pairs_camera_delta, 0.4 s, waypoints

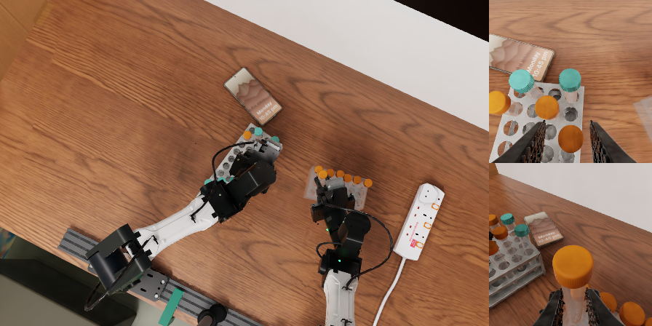R 188 40 1320, -24 -83 50, 96 -27 3, 15. L 50 -19 1340, 38 -51 77, 86 50 -9, 32. Camera 1470, 0 -18 -98

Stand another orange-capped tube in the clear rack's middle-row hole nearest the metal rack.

R: position x=+0 y=+2 z=+19 rotation rx=-2.1 ry=-0.1 rz=-0.4 grip=-5 | L: position x=+1 y=+4 z=+22 rotation rx=-1.4 ry=-2.0 rz=+0.9 grip=-1
